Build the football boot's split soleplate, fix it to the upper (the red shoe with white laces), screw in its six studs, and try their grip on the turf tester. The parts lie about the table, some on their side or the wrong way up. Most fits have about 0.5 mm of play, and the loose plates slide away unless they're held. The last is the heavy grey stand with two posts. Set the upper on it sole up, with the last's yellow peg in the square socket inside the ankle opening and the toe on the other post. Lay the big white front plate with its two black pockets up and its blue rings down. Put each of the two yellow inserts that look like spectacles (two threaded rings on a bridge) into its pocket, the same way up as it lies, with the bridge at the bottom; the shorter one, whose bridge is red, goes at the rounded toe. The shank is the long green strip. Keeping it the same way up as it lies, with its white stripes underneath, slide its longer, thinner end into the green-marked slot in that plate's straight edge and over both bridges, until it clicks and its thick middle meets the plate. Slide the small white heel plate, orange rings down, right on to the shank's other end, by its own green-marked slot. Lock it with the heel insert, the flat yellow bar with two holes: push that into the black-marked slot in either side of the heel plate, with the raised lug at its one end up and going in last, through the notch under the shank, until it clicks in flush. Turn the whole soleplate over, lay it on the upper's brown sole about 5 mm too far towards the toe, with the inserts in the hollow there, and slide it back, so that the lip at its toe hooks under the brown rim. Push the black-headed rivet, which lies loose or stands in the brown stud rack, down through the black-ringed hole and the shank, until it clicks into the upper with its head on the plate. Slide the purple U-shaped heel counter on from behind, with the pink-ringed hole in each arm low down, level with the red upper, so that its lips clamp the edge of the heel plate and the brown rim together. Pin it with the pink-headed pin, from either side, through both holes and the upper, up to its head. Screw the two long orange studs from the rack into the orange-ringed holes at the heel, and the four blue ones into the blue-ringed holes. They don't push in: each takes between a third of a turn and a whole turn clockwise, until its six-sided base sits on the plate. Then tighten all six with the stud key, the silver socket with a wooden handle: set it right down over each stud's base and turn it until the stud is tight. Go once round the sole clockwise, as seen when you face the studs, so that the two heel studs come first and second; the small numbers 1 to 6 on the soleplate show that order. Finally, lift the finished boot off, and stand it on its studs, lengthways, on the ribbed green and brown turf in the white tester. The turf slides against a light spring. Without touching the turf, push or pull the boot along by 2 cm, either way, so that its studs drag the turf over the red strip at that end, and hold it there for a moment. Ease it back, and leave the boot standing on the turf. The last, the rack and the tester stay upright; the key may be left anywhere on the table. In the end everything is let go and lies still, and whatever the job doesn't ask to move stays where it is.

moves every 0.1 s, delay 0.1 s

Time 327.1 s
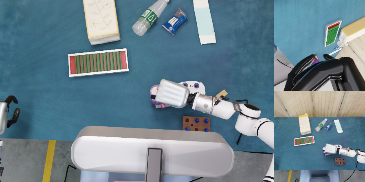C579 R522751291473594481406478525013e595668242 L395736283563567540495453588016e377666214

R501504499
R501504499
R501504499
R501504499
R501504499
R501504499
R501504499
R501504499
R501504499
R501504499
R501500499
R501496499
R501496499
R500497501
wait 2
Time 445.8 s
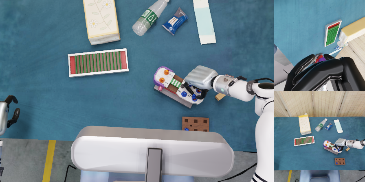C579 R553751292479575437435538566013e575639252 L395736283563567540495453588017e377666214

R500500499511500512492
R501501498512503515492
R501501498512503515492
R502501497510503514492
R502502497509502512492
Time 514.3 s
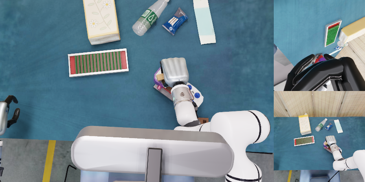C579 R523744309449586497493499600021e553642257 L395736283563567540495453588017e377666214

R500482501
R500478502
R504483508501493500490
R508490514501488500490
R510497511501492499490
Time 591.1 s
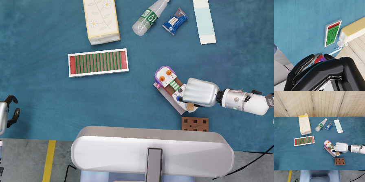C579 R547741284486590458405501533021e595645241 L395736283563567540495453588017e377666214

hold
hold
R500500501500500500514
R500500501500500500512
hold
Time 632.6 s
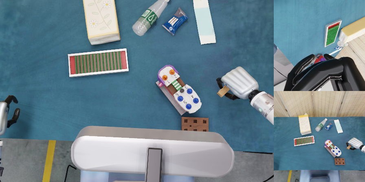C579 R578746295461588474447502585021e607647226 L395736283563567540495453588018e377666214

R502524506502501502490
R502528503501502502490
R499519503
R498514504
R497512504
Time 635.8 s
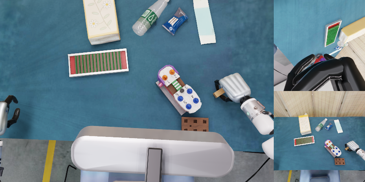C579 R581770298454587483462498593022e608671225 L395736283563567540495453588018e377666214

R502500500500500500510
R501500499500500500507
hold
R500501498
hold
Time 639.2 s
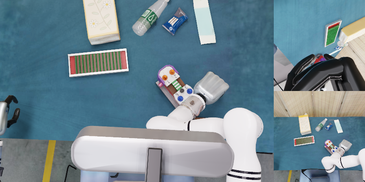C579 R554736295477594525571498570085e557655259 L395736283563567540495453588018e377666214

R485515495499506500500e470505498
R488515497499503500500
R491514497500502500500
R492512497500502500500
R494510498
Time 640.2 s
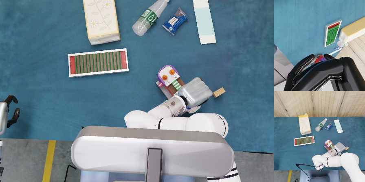C579 R545746294481594529580498560086e541662258 L395736283563567540495453588018e377666214

R497503498
R498502499
R499501499
R499501498
R499501498
hold
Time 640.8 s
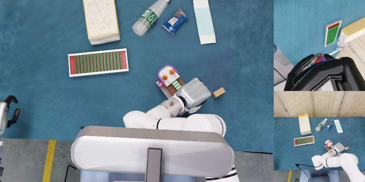C579 R545747293481594529580498560086e540663258 L395736283563567540495453588018e377666214

hold
R499508500499501501500
R498514501
R499516502
R499513502499499501500
R500507501
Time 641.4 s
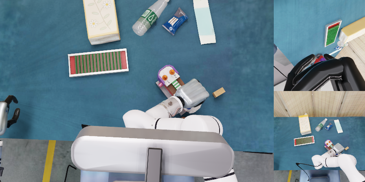C579 R544752293480594528580500560086e539666257 L395736283563567540495453588018e377666214

R501505501
R500506502
R500508501
R500508501
R500508501
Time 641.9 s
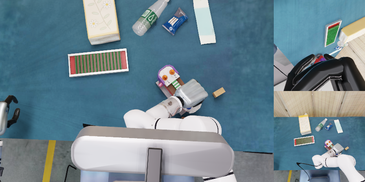C579 R544755294479594527580501560086e538668257 L395736283563567540495453588018e377666214

R500504501500500500484
R501501501500500499484
R501500501500500499474
R500500500500500500483
R501500500500500500484
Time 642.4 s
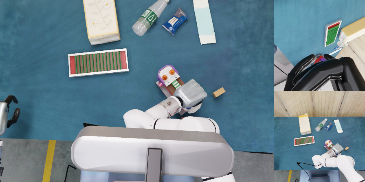C579 R544757294479594527580500560075e538670256 L395736283563567540495453588018e377666214

R501500501500500500484
R501500501500500500484
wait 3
R501500503500493500490
R502501505500487500490
R502501506500484500490
R501501506500483500490
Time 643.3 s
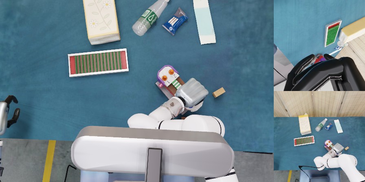C579 R545757295477594525573500569075e541668257 L395736283563567540495453588018e377666214

R500501504500483501490
R499501503500483501490
R499501502499483500490
R499501502499483500490
R498501501499490500490
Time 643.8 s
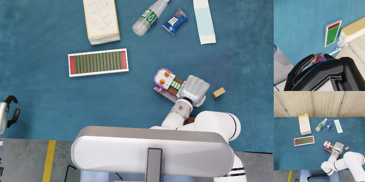C579 R546757297471594517550500587075e548664259 L395736283563567540495453588018e377666214

R498500500500497500490
R497500499
R498501499
R498501499
R497500499
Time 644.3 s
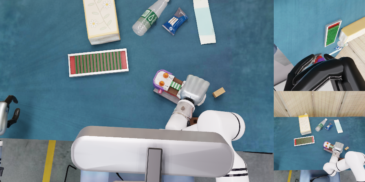C579 R546757297470594515545500589075e550663259 L395736283563567540495453588018e377666214

R498500499
R498501500
R498501500
R498500500
R498500500
R498501500
hold
R498500499499493501490
R499500499499486501490
R500500499500484501490
R501500500500484500490
R501500500500484500490
R502500501500485500490
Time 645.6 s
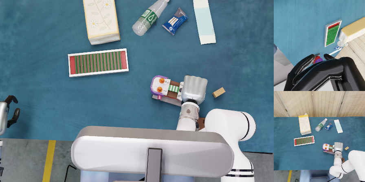C579 R545757297467594507522500597075e555660259 L395736283563567540495453588018e377666214

R502500502500485500490
R501500502500484500490
R501500502499484500490
R501500502499484499490
R500500502500483499490
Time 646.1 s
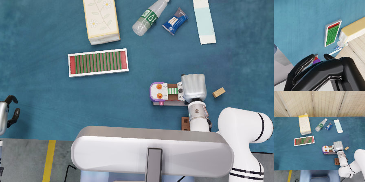C579 R545757298466594498497501600075e562657258 L395736283563567540495453588018e377666214

R500501502500482500490
R501500499500493500490
R503499495500504500490
R503500495500505500490
R503500498
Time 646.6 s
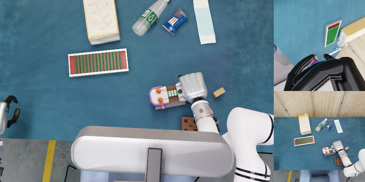C579 R544757297467594493480501598075e566655257 L395736283563567540495453588018e377666214

R502500500
R502500500
R502500499
R502500499
R502500500
R502500500
R502500500
R502500500
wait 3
R501500500500501500514
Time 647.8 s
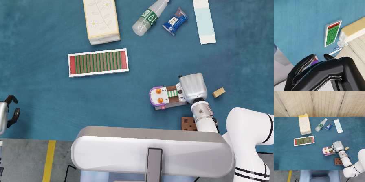C579 R544757297467594493481501598075e566655257 L395736283563567540495453588018e377666214

hold
R501500501500500500518
R500499501500500500513
R499498502501500500507
R498498503
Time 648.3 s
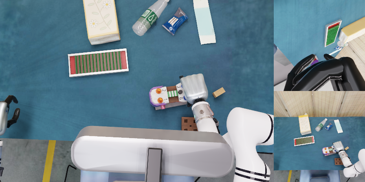C579 R545757297467594492482502598086e566654257 L395736283563567540495453588018e377666214

R497483501
R498466500
R488468501502501496493
R479482499503501492493
R474491495502500493500
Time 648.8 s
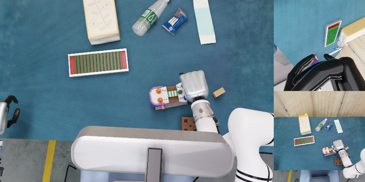C579 R544748297470595494483501599086e564646257 L395736283563567540495453588018e377666214

R483493496502501495500
R488499497502501496490
R490504497501500496490
R490505498501500497500
R491503499501501498500
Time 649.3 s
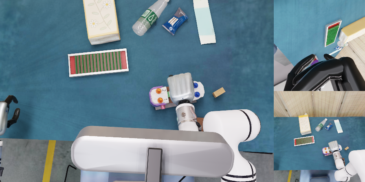C579 R535746295480598497483500599074e550648258 L395736283563567540495453588018e377666214

R493504498501501498500
R493503499501500497500
R493504498
R493503499501500498500
R497502499
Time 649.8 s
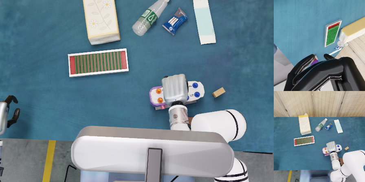C579 R531748295484599498484499599074e545651258 L395736283563567540495453588018e377666214

hold
hold
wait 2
R500511500499501501500
R499520500
R500519498
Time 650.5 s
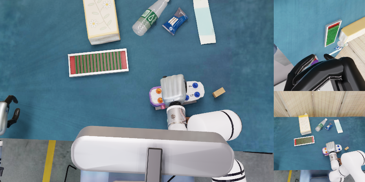C579 R530751295484599499485499599074e543653258 L395736283563567540495453588018e377666214

R499515498499501501500
R500514500
R500514499
R500511499
R500509499
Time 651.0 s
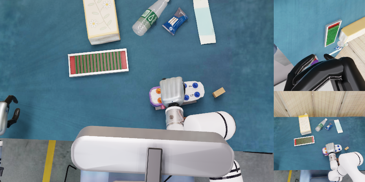C579 R530758295483599498486499599074e542660258 L395736283563567540495453588018e377666214

R500508499
R500509499
R499509499
R500507499
R500503499500500500481
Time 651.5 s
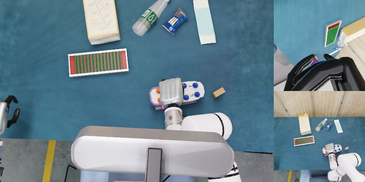C579 R530761295483599498486499599074e542664258 L395736283563567540495453588018e377666214

R500501500500500500481
R500500500500500500474
R500500500500500500480
R500500500500500500480
R500500500500500500480
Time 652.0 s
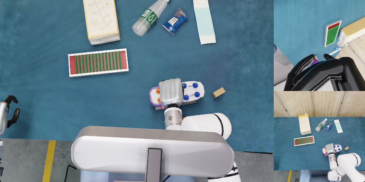C579 R530762295483599498486499599058e542664258 L395736283563567540495453588018e377666214

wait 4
R500494500
R500488500
R500477501
R499466508503501501490
R499463509503501501490
R500466505
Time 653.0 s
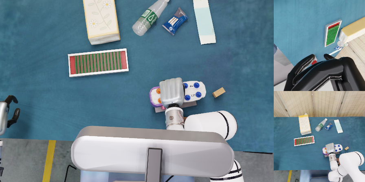C579 R529756293483598496486501599058e543658258 L395736283563567540495453588018e377666214

R500478504
R500490504
R500497502
R500497503
R500497503
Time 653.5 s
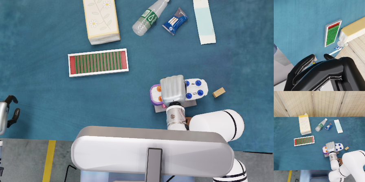C579 R529748294482598497486501599058e544650258 L395736283563567540495453588018e377666214

R500497503
R500497503
R500498502
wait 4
R491497500497503506490 L509500501496499492500
R481495500493505513490 L518499502492498485500
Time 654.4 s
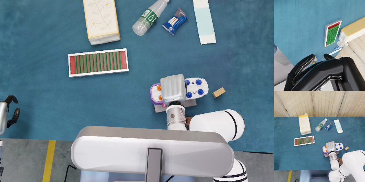C579 R529747295483598498486500599058e544650258 L395736283563567540495453588018e377666214

R478494500491507516490 L521498503491498483509
R479495500491507516490 L521498504492497483509
R478495499491507516490 L520499504492497484509
R478495499491507517490 L521499504491498483507
R478495499491507517490 L521499503491498483510
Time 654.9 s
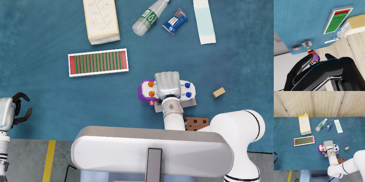C579 R519744295457590489495510599058e552643257 L405735284579551534479471593022e378659218

R479495499490507516490 L521499503491498484508
R477495498490507516490 L521499503491497483510
R476494498491507517490 L521498504492497483508
R477495498491506517490 L521499504492498484510
R477495499491506517490 L521499504491498484507
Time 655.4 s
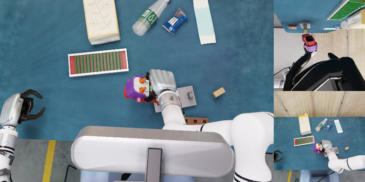C579 R506741295429569484503526597058e561641256 L417735286591528531469497595034e379653222

R477494499490507517490 L521499503491498483509
R476494497490507517490 L522499503491498483508
R476494498491506517490 L521500503491498484510
R476495497491506517490 L522499503492498484508
R474496496490506517490e506510501 L522499503492498483510
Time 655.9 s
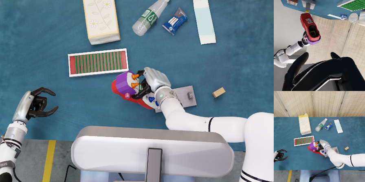C579 R495738297411543486505540592058e567644255 L428735287595504532468523592044e381650225

R474495496490506517490e505511501 L522500503491498483508
R474495495490505517490 L521501503491498484509
R474495495490505517490 L522500503491498483508
R474494495490506517490 L522500503492498483510
R474494495491506518490 L523500503492498484508
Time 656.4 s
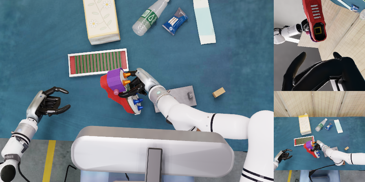C579 R484735297401514494502554584058e571651256 L439734288590480539474547584055e382650228

R474494495491505517490 L523500502492498484510
R476495496491504515490 L520500502493499485508
R482495496494503511490 L514501501495500490505
R486496495495502509490 L511500502497500495505
R488496496496501508490 L510498504498500496505
